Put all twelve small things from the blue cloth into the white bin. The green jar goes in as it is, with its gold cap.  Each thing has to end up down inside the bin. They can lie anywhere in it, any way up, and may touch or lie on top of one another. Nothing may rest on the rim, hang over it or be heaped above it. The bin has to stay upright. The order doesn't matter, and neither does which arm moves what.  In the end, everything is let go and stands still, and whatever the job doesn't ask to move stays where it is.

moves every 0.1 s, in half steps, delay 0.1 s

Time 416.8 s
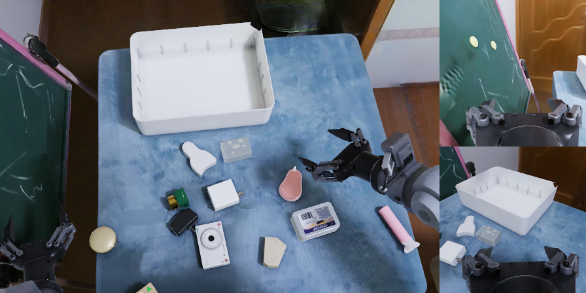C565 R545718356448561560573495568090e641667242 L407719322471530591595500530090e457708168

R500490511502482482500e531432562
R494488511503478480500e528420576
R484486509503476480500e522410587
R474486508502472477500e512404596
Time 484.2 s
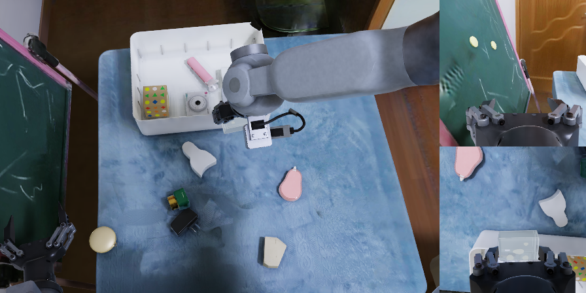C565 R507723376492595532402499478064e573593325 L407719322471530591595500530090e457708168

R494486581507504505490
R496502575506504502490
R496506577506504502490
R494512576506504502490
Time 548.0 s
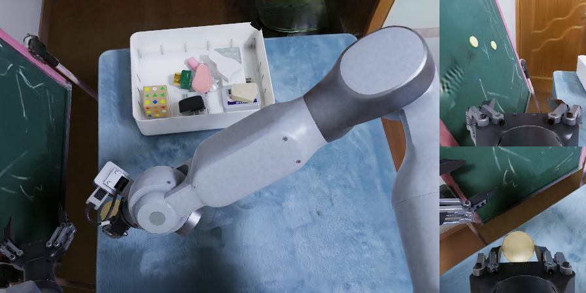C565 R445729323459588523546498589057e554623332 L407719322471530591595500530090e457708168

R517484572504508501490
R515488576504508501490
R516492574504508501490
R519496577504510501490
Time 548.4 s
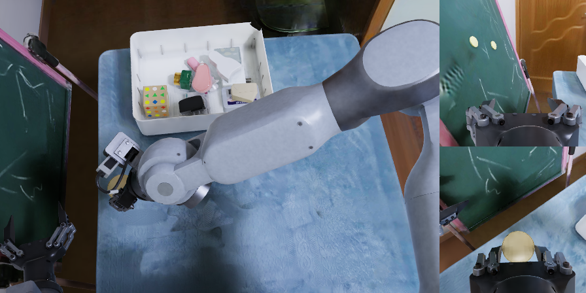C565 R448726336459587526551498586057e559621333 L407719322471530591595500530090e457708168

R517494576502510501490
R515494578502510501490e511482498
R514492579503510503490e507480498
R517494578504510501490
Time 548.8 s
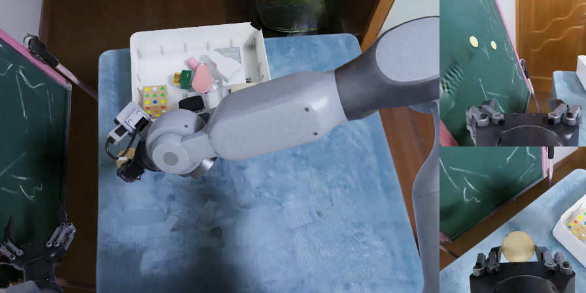C565 R451725351460586530556497583057e563619333 L407719322471530591595500530090e457708168

R519494577504510501490
R517494576504510501490
R519494577504510501490
R517494576504510501490
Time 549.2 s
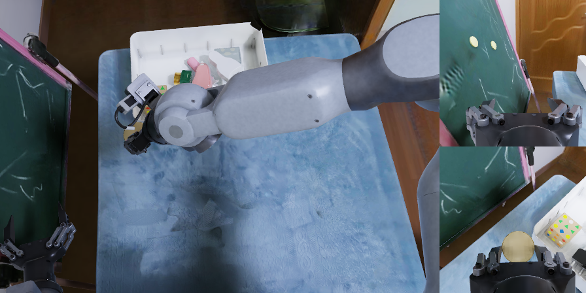C565 R454723365460585534562497579057e565618332 L407719322471530591595500530090e457708168

R519496577504510501490e494486498
R517496576504510501490e490484499
R517494578504510501490
R515492578503510503490
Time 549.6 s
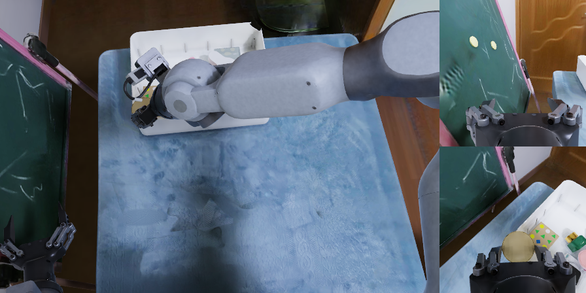C565 R458722382462584539567496574057e564616332 L407719322471530591595500530090e457708168

R519496577502510501490
R520502575502510501490
R517502576504510501490e479498499
R516510574504510501490e472502501
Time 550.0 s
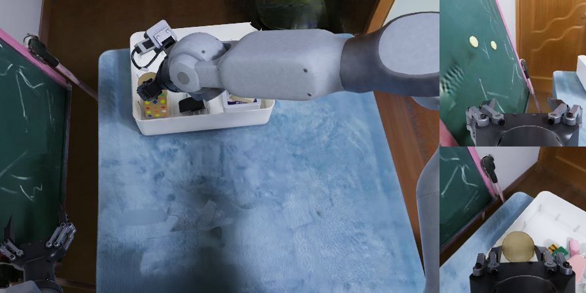C565 R461721395463583542572497570057e563617332 L407719322471530591595500530090e457708168

R513510575504508499490
R512520574502510501490
R511532570502510501490
R507544564502508501490
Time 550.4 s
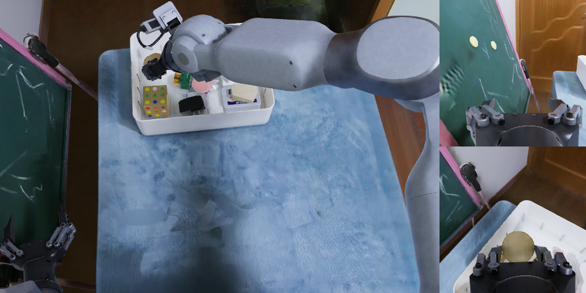C565 R462724410465581546576496564057e557621332 L407719322471530591595500530090e457708168

R504550561502508501490
R503558552503508499490
R501560545503508499490
R501542526
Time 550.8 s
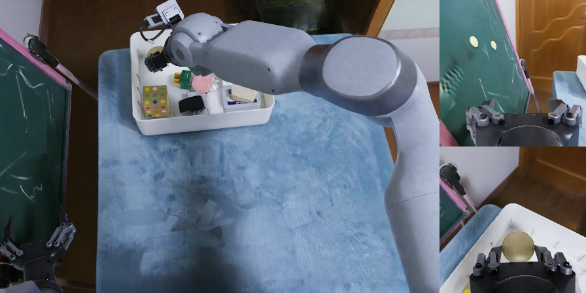C565 R462733419466581549579496561057e550629332 L407719322471530591595500530090e457708168

R501536520502504501490
R499534521
R496534511e469524491
R499528510e471520492
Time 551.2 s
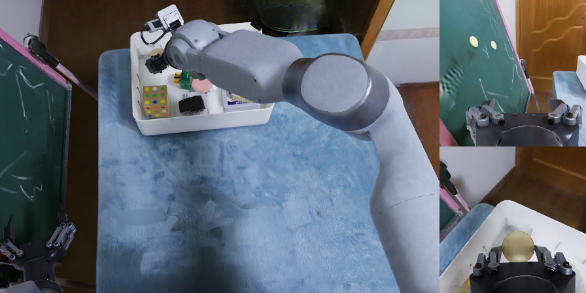C565 R461740423467580550581497559057e544637331 L407719322471530591595500530090e457708168

R500524513
R499526508
R499522504
R501518504
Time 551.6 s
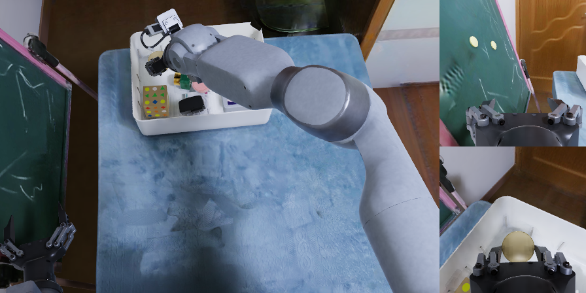C565 R461745425467580550581496559057e540641329 L407719322471530591595500530090e457708168

R501518504
R499520504
R499518504
R501512503501502498515
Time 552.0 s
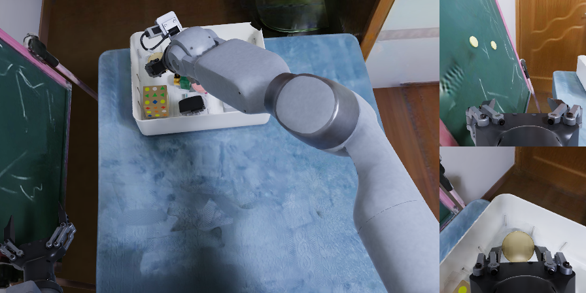C565 R460748426467580550581496559057e537644328 L407719322471530591595500530090e457708168

R504506501501502498515
R499504497500500500513
R499504497500500500505
R499504497
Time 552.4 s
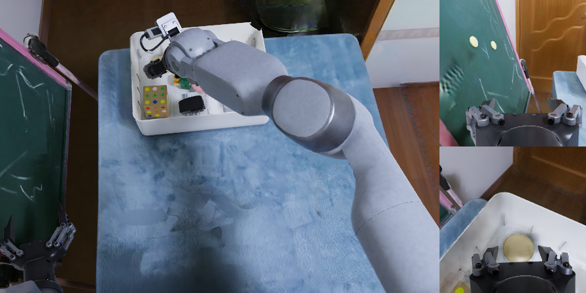C565 R461748426468580551581495558070e537645328 L407719322471530591595500530090e457708168

R499504497
R499504497
hold
hold
hold
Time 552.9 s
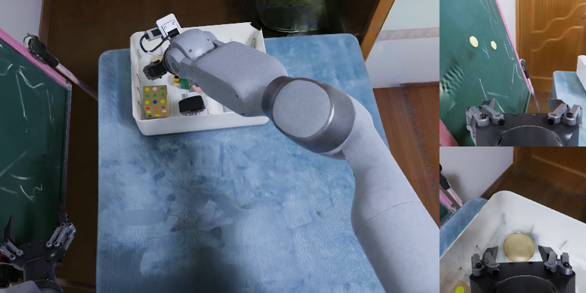C565 R460749426468580551581495558071e538643328 L407719322471530591595500530090e457708168

hold
R501478498
R501454498
R505422493
R509408482
R511402468499498502512
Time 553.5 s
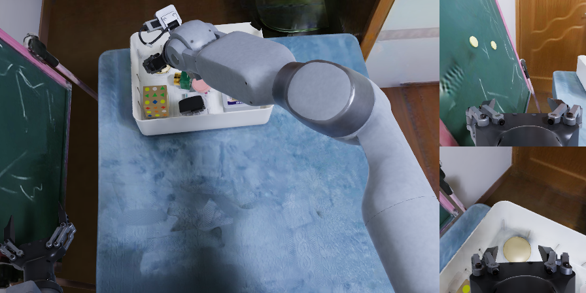C565 R463736425469580551582495557071e544634331 L407719322471530591595500530090e457708168

R511400457499496502512
R518402451499496502516
R518402449500498500510
R512428460500498500506
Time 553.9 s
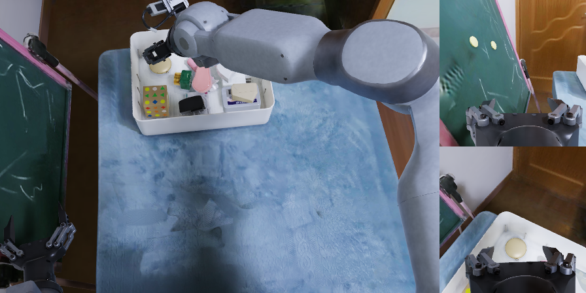C565 R467717417468580551582495558088e557618332 L407719322471530591595500530090e457708168

R503454469
R506484483e508474496
R505492493e499484497
R503498499
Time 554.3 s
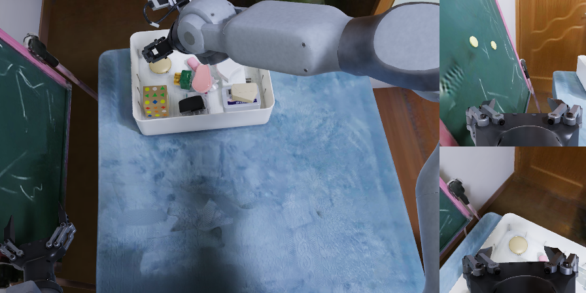C565 R468711413467580551581496559089e561612331 L407719322471530591595500530090e457708168

hold
hold
hold
hold
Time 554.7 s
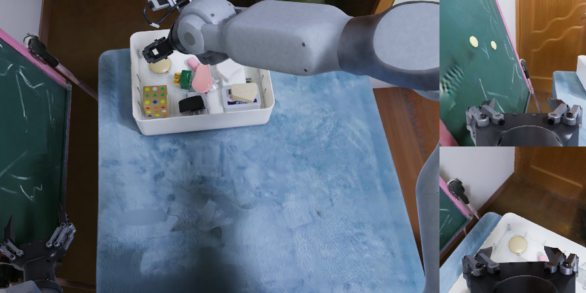C565 R468711413467580551581496559089e561611331 L407719322471530591595500530090e457708168

hold
hold
hold
hold
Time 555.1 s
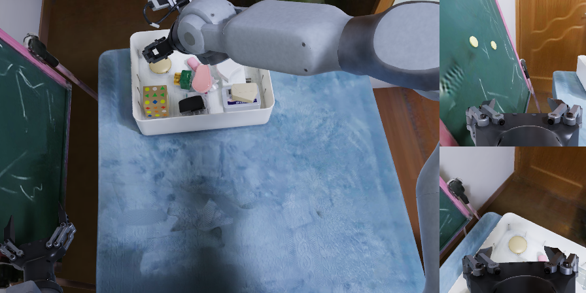C565 R468711413467580551581496559089e561611331 L407719322471530591595500530090e457708168

hold
hold
hold
hold
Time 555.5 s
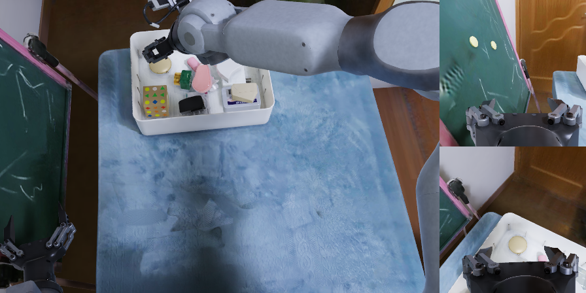C565 R468711413467580551581496559089e561611331 L407719322471530591595500530090e457708168

done
